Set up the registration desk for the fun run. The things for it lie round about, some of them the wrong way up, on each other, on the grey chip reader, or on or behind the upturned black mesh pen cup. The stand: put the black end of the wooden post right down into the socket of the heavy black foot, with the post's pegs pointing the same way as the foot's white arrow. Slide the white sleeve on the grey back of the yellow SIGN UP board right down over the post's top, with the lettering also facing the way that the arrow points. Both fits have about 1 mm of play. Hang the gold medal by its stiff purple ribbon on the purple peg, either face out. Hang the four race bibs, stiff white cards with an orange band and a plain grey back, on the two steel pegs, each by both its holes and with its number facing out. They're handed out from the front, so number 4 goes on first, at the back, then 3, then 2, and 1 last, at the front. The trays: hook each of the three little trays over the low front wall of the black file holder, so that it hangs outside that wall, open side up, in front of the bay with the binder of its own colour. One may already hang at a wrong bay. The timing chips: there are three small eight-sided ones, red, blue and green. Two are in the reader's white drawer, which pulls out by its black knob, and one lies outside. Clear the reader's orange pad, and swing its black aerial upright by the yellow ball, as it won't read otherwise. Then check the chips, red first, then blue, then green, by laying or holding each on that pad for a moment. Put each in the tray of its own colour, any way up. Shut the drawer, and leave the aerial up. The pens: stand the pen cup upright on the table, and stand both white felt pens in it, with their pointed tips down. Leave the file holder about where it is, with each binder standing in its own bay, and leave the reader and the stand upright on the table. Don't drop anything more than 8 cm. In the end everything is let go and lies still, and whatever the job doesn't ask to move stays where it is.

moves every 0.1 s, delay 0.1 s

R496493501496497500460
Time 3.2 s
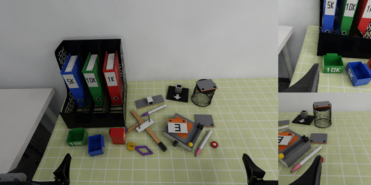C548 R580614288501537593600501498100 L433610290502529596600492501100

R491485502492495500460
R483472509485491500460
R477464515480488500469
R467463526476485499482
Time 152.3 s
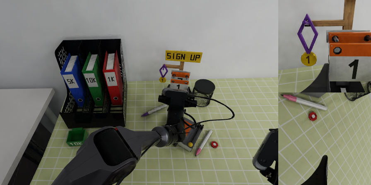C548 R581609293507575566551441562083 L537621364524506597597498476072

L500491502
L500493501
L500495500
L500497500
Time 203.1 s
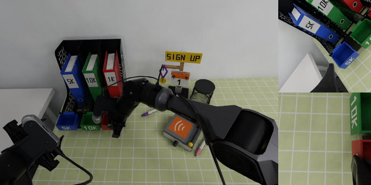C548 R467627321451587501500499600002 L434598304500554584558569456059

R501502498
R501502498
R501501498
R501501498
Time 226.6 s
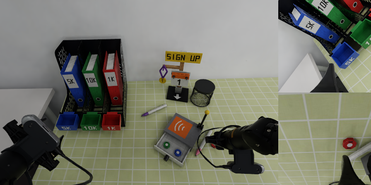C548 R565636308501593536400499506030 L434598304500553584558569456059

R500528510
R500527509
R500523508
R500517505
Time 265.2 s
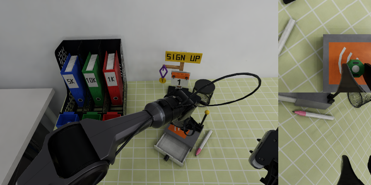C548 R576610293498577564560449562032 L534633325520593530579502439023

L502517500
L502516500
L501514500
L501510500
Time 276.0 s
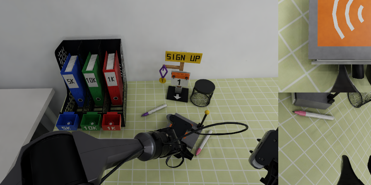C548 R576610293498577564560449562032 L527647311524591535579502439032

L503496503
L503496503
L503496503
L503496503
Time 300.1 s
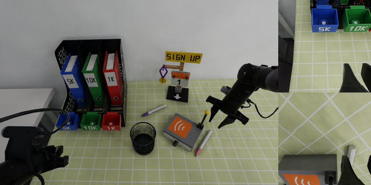C548 R566636328476596486572508431031 L436609294503577564600501495018

R498498497
R498498498
R499498499
hold
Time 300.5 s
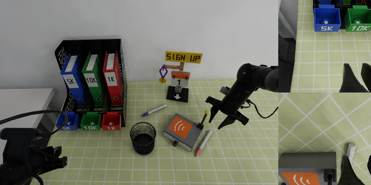C548 R566636327476596484573507432031 L436609294502576565600501496018

hold
hold
hold
hold
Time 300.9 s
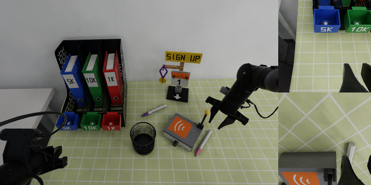C548 R566636326476596484573507432031 L436609294503575566600500496018

hold
R499505499499500501500
R497511497497499501500
R495520494493498501500
R493529491490498501500
R493528491491498501500
R493524492492498501500
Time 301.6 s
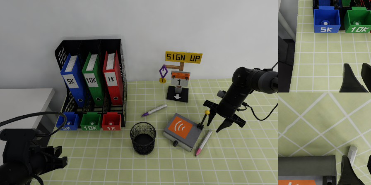C548 R565642325476594477574503432031 L436609294503575566600500496018

R495517494495499501500
R496513496496499501500
R497509497
R498507498
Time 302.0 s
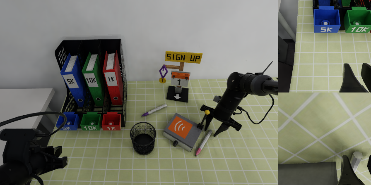C548 R563646323476593472574499433031 L436609294503575566600500496018

R498505499
R499504499
R499504499
R499503499
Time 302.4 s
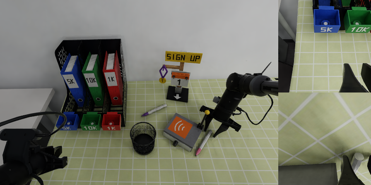C548 R563647323475593471574499433031 L436609294503575566600500496018

R499502500
hold
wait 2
R500501500500500500491
R500501500500500500491
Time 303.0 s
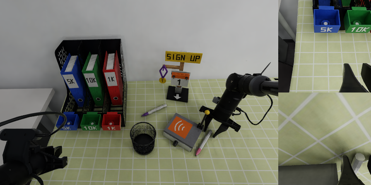C548 R563647323475592471575499433027 L436609294503575566600500496018

R500501500500500500483
R500501500500500500485
R500501500500500500489
R500501500500500500491
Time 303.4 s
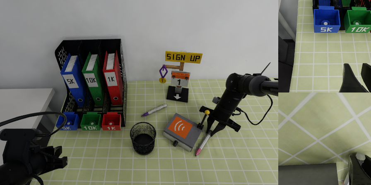C548 R563647323475592470575499434011 L436609294503575566600500496018

R500501500500500500492
R500501500500500500495
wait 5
R500488500503501500491
R500476500507502499491
R509453501513505499491
R517434502519508500491
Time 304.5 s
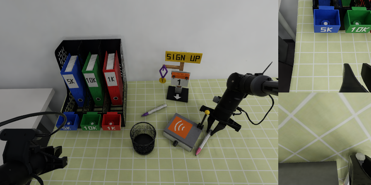C548 R563644323475593474575502433011 L436609294503575566600500496018

R529424500523512499491
R540422497524516499491
R544423489525518498491
R544424483525518497491
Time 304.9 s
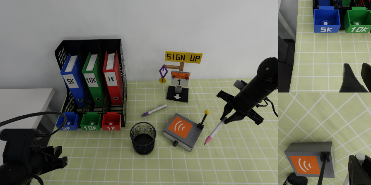C548 R571622323474597501567518428011 L436609294503575566600500496018

R541427473526518495491
R539429466526518494491
R533435459527518493491
R528439457527517492491
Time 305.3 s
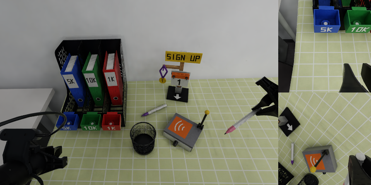C548 R584598316483593533554537424011 L436609294503575566600500496018

R511451467525509492491
R496460479524501492491
R476470497523489493491
R462476511523480494491
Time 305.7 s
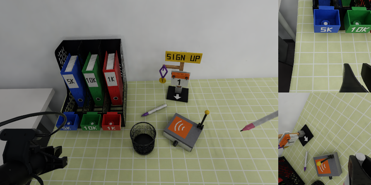C548 R587583306493582558552552432011 L436609294503575566600500496018

R444483522522471495491
R432487526521466496491
R423489522521466497491
R420490517520467498491
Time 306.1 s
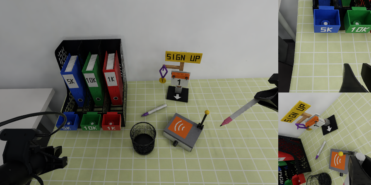C548 R568579313475567570572561466011 L436609294503575566600500496018

R419494508519469498491
R419495502518470498491
R420497492518472499491
R421498485518473500490
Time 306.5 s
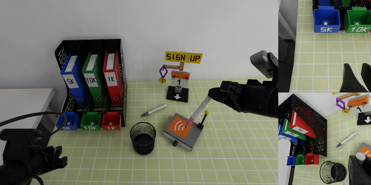C548 R540579316450556567578562507011 L436609294503575566600500496018

R424499478518476500490
R428502475518478499490
R443506484517487498490
R456510494517494498490
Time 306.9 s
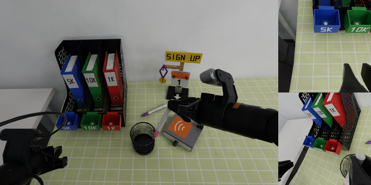C548 R513582309432546558572556540011 L436609294503575566600500496018

R476514514516504497490
R489517530516511496490
R499517531514512496490
R503516524511511498490
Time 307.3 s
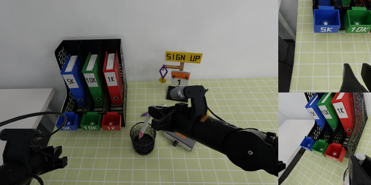C548 R504589314436540566576546546012 L436609294503575566600500496018

R503510512507506500490
R501504505504502501490
R500498501503500502490
R500495500
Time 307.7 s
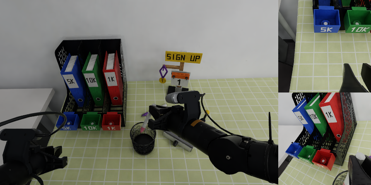C548 R505595318442537573580541543012 L436609294503575566600500496018

R501494500
R501494499
R501494499
R501494500
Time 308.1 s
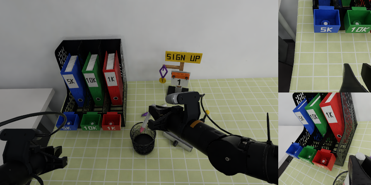C548 R505595318442536573580541543012 L436609294503575566600500496018

R501494500
R501495500
R501495500
R501496500
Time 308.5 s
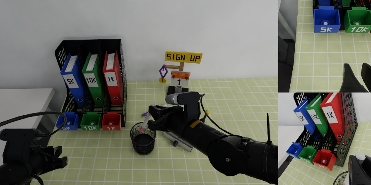C548 R504595318442536573580541544012 L436609294503575566600500496018

R501497500
hold
hold
hold
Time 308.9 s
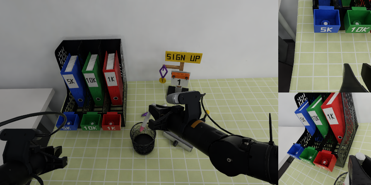C548 R505594318441535573580541544012 L436609294503575566600500496018

hold
R499502500
R499504500
R500511501
R500519501
R499532501
R498542501
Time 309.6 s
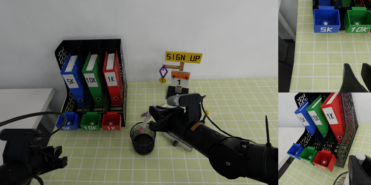C548 R505597318441534573579542545012 L436609294503575566600500496018

R497547500
R497547500
R498538501
R499530501
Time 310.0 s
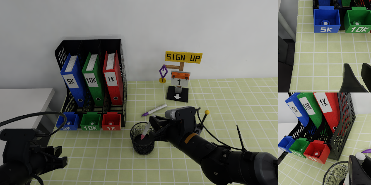C548 R505610318442535574580541544012 L436609294503575566600500496018

R499520501
R499516500
R500511500
R500508500
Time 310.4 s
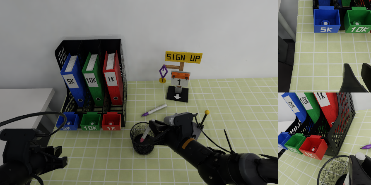C548 R504616318441534574579542544011 L436609294503575566600500496018

R500507500
R500507500
R500507500
R500506500
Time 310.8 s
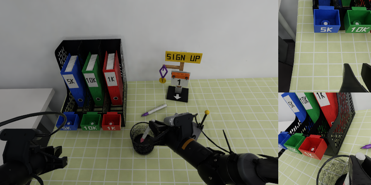C548 R504617318441534574579542544011 L436609294503575566600500496018

R501505500499500499517
R500503500500500500516
R500502500500500500512
hold
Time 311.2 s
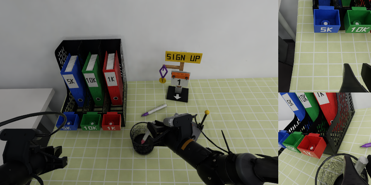C548 R504618318442534574580541544026 L436609294503575566600500496018

hold
hold
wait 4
R507496491
R514492483
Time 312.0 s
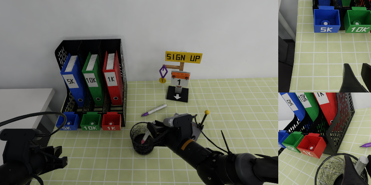C548 R505618318442534573580541544026 L436609294503575566600500496018

R519491479501498494500
R521491480502496489500
R518499485503491478500
R514506489504487471500
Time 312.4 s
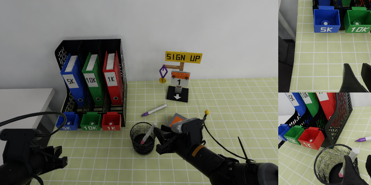C548 R510616312442538572581535547026 L436609294503575566600500496018

R513509493505482466500
R513508497505480465500
R512503501506478466500
R512501503506476466500
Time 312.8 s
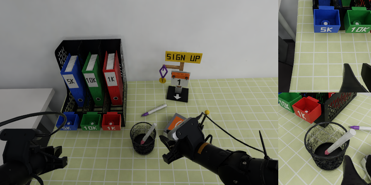C548 R515620308446557562577504564026 L436609294503575566600500496018

R509499509506475467500
R507497514506474467500
R503496526505473468500
R501498534503473468500
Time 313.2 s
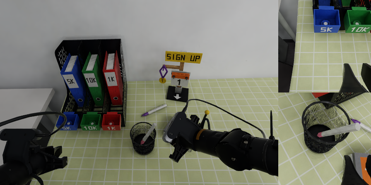C548 R517621312454573551552476582026 L436609294503575566600500496018

R496502548501472469500
R493505558499472470500
R498512566498470470500
R503517568497469470500
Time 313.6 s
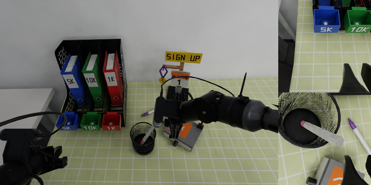C548 R516622328467586539514464592026 L436609294503575566600500496018

R513522562496470472500
R519524556494472474500
R521520541494478480500
R519515529494483485500
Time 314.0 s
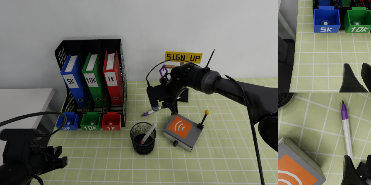C548 R518631350483595526474470592026 L436609294503575566600500496018

R515509517496489490500
R512505511497492493500
R508501506498495496500
R505497503498497498500
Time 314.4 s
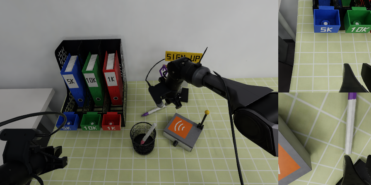C548 R523635356491597521459477588026 L436609294503575566600500496018

R504496501
R503495500
R503496500
R503495500
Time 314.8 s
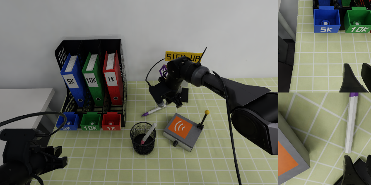C548 R523636356492598520457479588026 L436609294503575566600500496018

R502496501
R501497500
hold
hold
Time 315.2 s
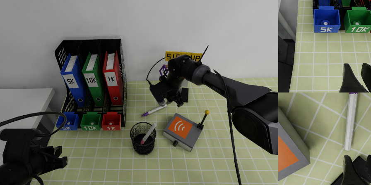C548 R524635357492598519457479588026 L436609294503575566600500496018

hold
R499506501
R498511502
R497521504
R496530505
R496529506
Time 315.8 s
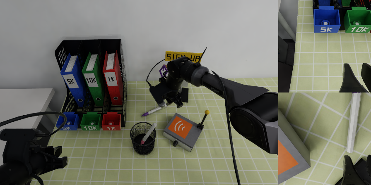C548 R524639357493598519457480588026 L436609294503575566600500496018

R497526504
R497519503
R498514502
R498509501
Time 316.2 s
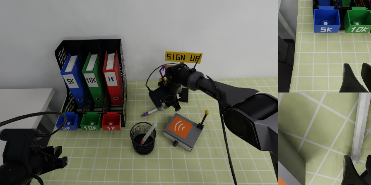C548 R523645358493598519457480588026 L436609294503575566600500496018

R499506501
R499504500
R498504500
R499504500
R499504500
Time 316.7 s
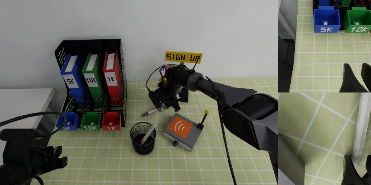C548 R523646359493598519457480588026 L436609294503575566600500496018

R499504500
R499503499
R499502499
hold
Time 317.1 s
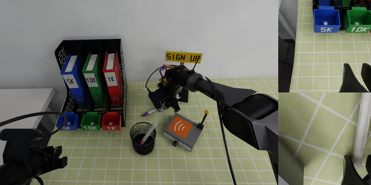C548 R523647359492598519457480588026 L436609294503575566600500496018

hold
hold
R499500499500500500491
R500500499500500500491
R500500500500500501486
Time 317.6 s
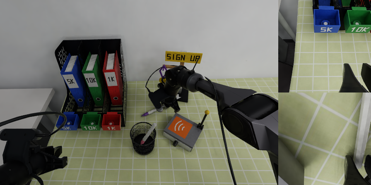C548 R523647359492598519457480588018 L436609294503575566600500496018

R499499500500500501488
R499498501500500500491
R500498501501500500491
R500498501501500500495
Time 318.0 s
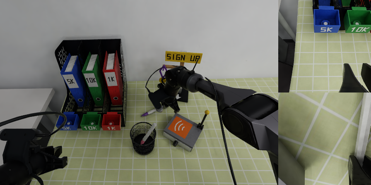C548 R523647358492598519457480588012 L436609294503575566600500496018

R501499501500500500495
R501499500500500500495
R501499500
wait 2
R500486500
R501474500
R493459492499506504490
R486449484497511508490
R476449471492521514490
R468452461488529519490
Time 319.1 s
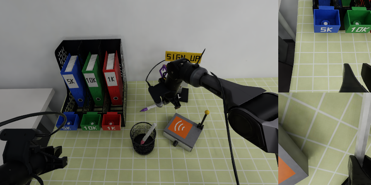C548 R522636356489598518464479591012 L436609294503575566600500496018

R464456452484533521490
R465459447481534521490
R468461445479533520490
R469460444477533520490
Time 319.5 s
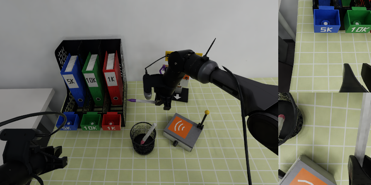C548 R511622343473596510502490599012 L436609294503575566600500496018

R473464447475533518490
R477467450474533516490
R482473455472532514490
R485477459471531513490
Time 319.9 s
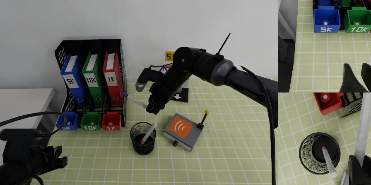C548 R503610327457590500538518591012 L436609294503575566600500496018

R488481463470531511490
R490483466469531510490
R492484469469530509490
R493485471468530508490
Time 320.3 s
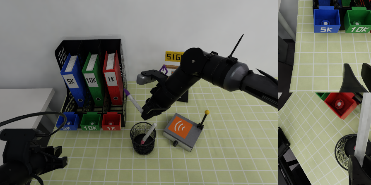C548 R499604316444583491562549562012 L436609294503575566600500496018

R493485473468529507490
R494486476467529507490
R496486479467528506490
R497487481466528506490
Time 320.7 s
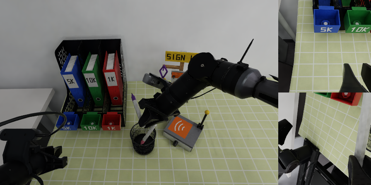C548 R497600307434574483571568519012 L436609294503575566600500496018

R498486484466528505490
R498486485465527505490
R498486486465527505490
R498486487464526504490
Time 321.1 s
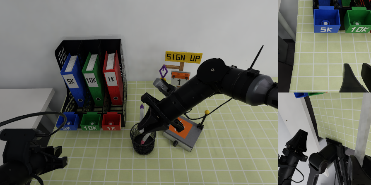C548 R496597301425563480566569471012 L436609294503575566600500496018

R498486489464526504490
R499486491464525504490
R498486494464525504490
R498486497463524505490
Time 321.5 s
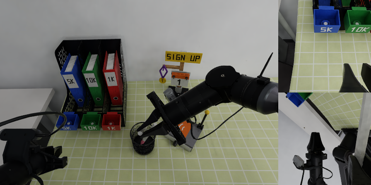C548 R495593297416551480547548426012 L436609294503575566600500496018

R495488505466522505490
R492490512469519504490
R488495520477515504490
R485502525482511503490
